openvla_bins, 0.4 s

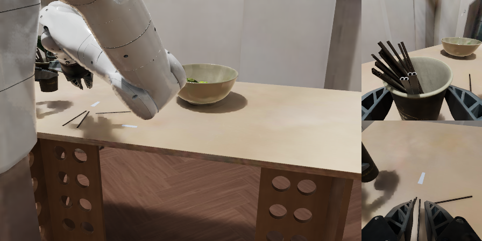R -272 -95 1174, 0 42 91, 100 3 -2, 15. L -398 -144 1252, 79 3 62, 58 32 -75, 63. Camera 450, 0 -92 -38

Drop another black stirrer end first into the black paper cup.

128 151 137 122 133 127 48 128 128 128 128 129 128 157
